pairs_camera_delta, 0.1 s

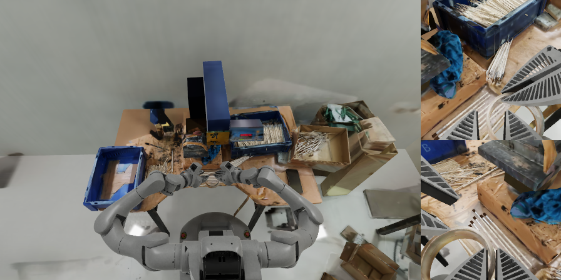R 35 207 1416, -53 8 85, 60 -66 44, 9. L -31 200 1365, 45 0 89, 75 54 -38, 32. Camera 1445, 0 -56 -83

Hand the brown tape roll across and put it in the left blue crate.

R: position x=-1 y=-1 z=-1 rotation rx=+0.1 ry=-0.2 rz=+0.2 grip=-5 | L: position x=+3 y=-2 z=+9 rotation rx=+0.3 ry=+0.0 rz=-0.1 grip=+1
